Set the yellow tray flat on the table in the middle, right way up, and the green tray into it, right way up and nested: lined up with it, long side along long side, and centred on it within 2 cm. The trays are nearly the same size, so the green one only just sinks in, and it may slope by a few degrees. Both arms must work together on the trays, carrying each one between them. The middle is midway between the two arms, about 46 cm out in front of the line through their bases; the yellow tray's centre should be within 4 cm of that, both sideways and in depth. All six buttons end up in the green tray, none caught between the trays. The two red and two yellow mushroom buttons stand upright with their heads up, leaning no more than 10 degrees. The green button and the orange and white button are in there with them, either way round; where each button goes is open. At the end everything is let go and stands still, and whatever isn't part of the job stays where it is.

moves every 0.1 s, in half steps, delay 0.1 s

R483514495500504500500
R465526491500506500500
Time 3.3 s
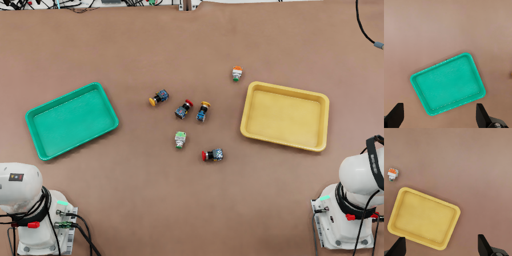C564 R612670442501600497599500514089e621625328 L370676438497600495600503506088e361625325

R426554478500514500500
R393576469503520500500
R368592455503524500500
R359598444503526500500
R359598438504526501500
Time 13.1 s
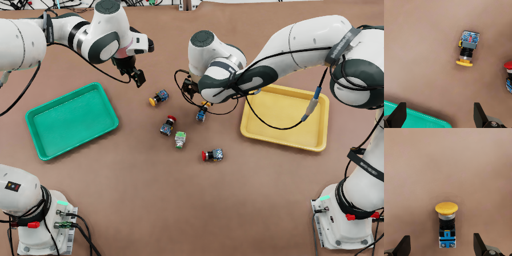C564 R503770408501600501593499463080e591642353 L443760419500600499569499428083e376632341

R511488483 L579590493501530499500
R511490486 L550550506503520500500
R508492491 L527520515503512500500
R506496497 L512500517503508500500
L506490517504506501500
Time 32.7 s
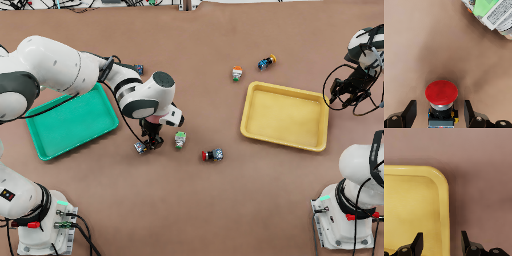C564 R631770401471593480594524476052e627625330 L449788373473595483551499414061e390639348

L527438515
L536412518501496499500
L582416524504482490500
L622430529507470482500
L653452535508458474495
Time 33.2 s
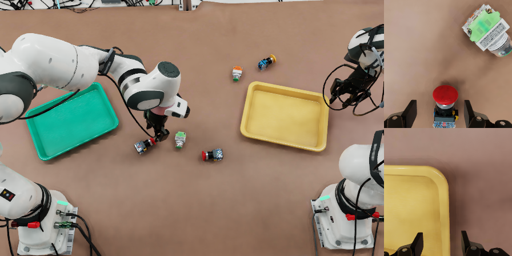C564 R631770401471593480594524476052e627625330 L462776380480597486558500418061e391640348

L672472536507452473495
L689490536502450469492
L699502537501450467500
L701506540497448466495
L700506544497448466500
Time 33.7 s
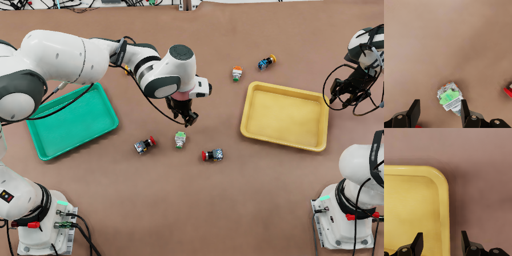C564 R631770401471593480594524476052e627625330 L490771388500599489577493436054e396645351

L700502547494448466495
L702498548494448466500
L702496548491450466495
L700494550491452466500
L670496540490460470500
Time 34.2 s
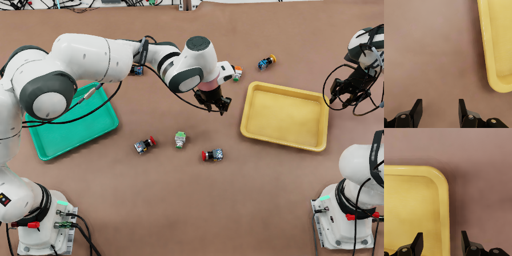C564 R631770401471593480594524476052e627625330 L525770398525596490590473465047e408659357

L643498533491468475500
L595500520494478483500
L562500510494486489500
L537496502496492493500
L527492498497494494500
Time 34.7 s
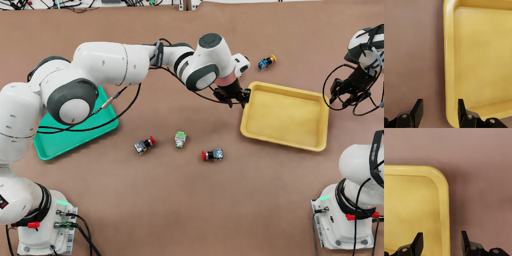C564 R631770401471593480594524476052e627625330 L538771402533594491590466474047e415669359

L521492495499494496500
L518492493499496496500
L515496493
L511498494
L506500500
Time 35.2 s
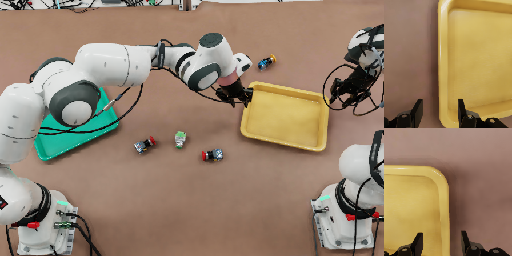C564 R631770401471593480594524476052e627625330 L540769401534593491590464476047e416670359

hold
L499502504
hold
hold
hold
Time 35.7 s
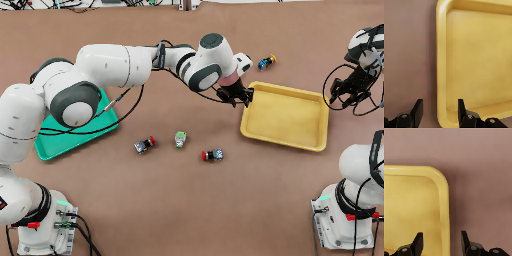C564 R631770401471594480594524475052e627625330 L540770402535593491590464476047e417671358

hold
L517536497
L532570495497498500500
R489534500 L542590494
R476568499 L545596494
R467590493 L541580498
R457602486500498503500 L533560501
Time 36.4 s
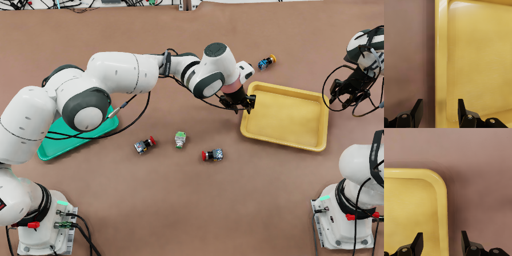C564 R631774401472594481594523476052e628626333 L545783399534593489591464478047e420679359

R459590488 L523536505
R463574489 L516522507
R470554491 L507512507504500501492
R476540490 L501506504504500501492
R479528490501496504490 L499502504504500501493
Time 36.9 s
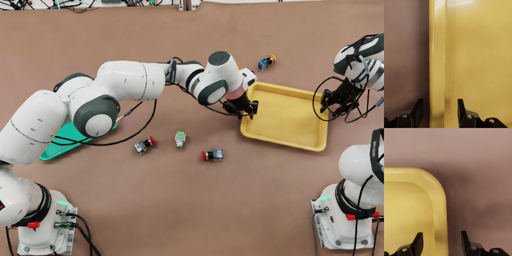C564 R627786399472594481594522474052e630629341 L547789399535593489590463478039e423686359

R481522488501496504490 L497500503
R481516488501496504491 L496500501
R483514489501496504500 L496502501
R481514490501496504460 L496502501504500501460
R482514493501496504460 L496504501504500501460
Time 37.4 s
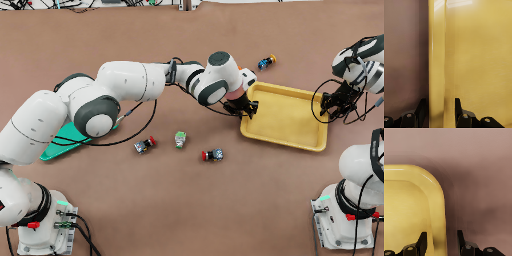C564 R627788398472594480594522474041e631629342 L548789399535593489590463478037e424687359

R482514493501496504460 L494504500503500503462
R483512495501496504476 L496504499503500503480
R483510495501496504482 L496500499503500503482
R483506495501496504482 L496496499503500503482
R483490495501496504482 L496480499503500503482
R483474495501496504490 L496464499
R483460495501496504490 L496450499
R482448493501496504490 L494438497
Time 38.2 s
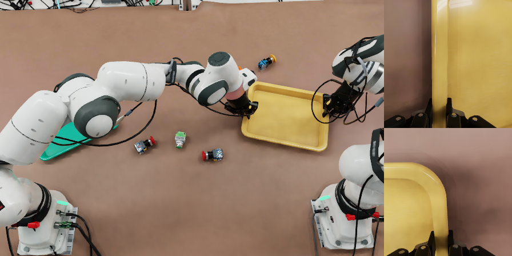C564 R627786398472594481594522474018e630629341 L548788400536593490590463478018e423686358

R481454490501496504490 L493444496
R481466488499496504490 L493456493
R481480485 L493470490
R480490483 L493480490
R480494483 L493484490
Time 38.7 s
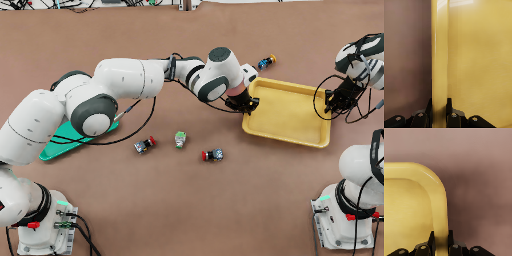C564 R627782399472594482594523475018e629627337 L548784401536593491590463478018e423683358

R480494483 L493484490
R481494485 L494484492
R483494489 L496486496
R486496492 L499490499
R489498495 L501494501
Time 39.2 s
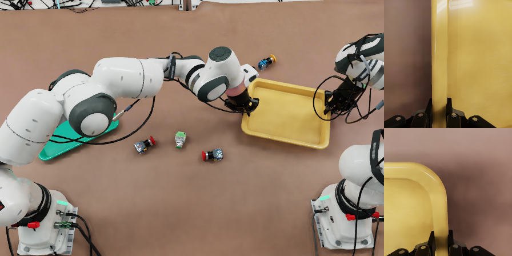C564 R626781397471594480594523475018e628627337 L547782399534594491591465478018e423681357

R491500497 L503498503
R492500500 L504500504
R493502502 L506500506
R493502502 L506500506
R493502502 L506500506
R493502502 L506500506
R493502502 L506500506
R493502502 L506500506
R493502502 L506500506
R493502502 L506500506
R493502502 L506500506
R479494505 L485496507
R466486509500500500490 L465492510500500500490
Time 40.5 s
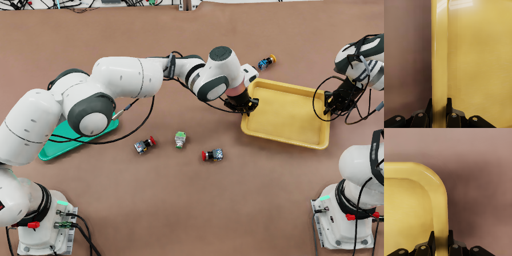C564 R625781397471594480594523475018e627627335 L546781399533594491591466477018e421679358

R427478518 L427482521
R396470527500504500490 L396476533499502499490
R368472533 L368478541
R351476539 L352480543499504496490
R346486543499504499490 L346488540498504493490
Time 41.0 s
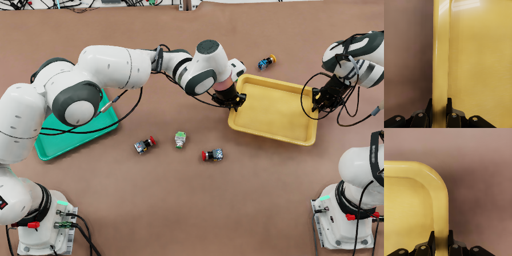C564 R605777400471594481594524474018e622626334 L526778406530595491592469476018e411667361

R347494549 L346492538498504493490
R348502553500504500490 L348494536498504493490
R349510557 L349496537498504493490
R350516563500504503490 L349496537498502493490
R350522566 L348498539498502493490
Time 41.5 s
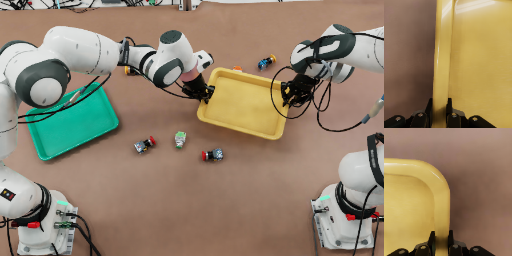C564 R579773404473594481594522473018e617627335 L500778413530595490591468474018e395655364

R347524569499504504490 L345498542498502493490
R348524570499506504490 L346498543498502493490
R351526573 L349498543500502494490
R355528574 L354500544
R364536574 L361506543
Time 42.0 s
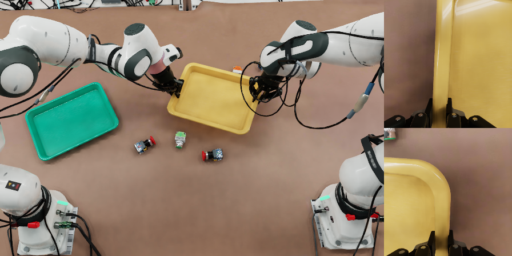C564 R550773410471594482593523470018e612631345 L472778421530595488590468471018e381648364

R369542571500504500490 L368512541500500494490
R393554567 L390524535500500494490
R412564562 L411534531500500494490
R448570556 L447540521500498494490
R478572551 L475542514501498493490
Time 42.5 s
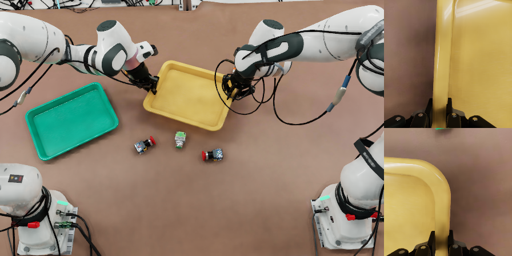C564 R529778414470593481592524470018e606638356 L450782426529595487590468471018e372646365

R501566548 L497538514501500493490
R511560547 L509534514503500491490
R513548546 L512524517503500491490
R512540548504504499490 L510516518503500491490
R511534547504504499490 L510510518501502493490
